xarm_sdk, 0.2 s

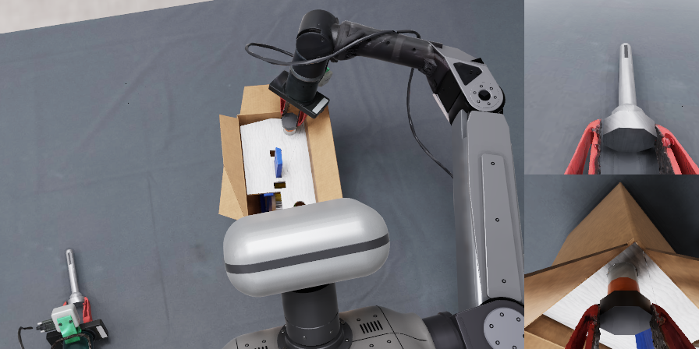R 488 -91 219, -16 17 -97, -75 -66 0, 33. L 260 409 21, 91 5 -42, 6 -100 0, 33. Camera -26 80 1287, 36 -8 -93, -22 -98 0
right.set_servo_cartesian([487.9, -91.4, 218.9, 179.7, 13.4, -48.7])
right.set_gripper_position(286)
left.set_servo_cartesian([259.5, 408.8, 21.2, -179.9, -65.5, 3.2])
left.set_gripper_position(285)

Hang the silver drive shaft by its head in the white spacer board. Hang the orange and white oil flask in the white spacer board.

right.set_servo_cartesian([488.0, -91.5, 204.1, 180.1, 13.4, -48.5])
right.set_gripper_position(5)
left.set_servo_cartesian([259.3, 408.7, 21.2, -179.8, -65.4, 3.1])
left.set_gripper_position(0)
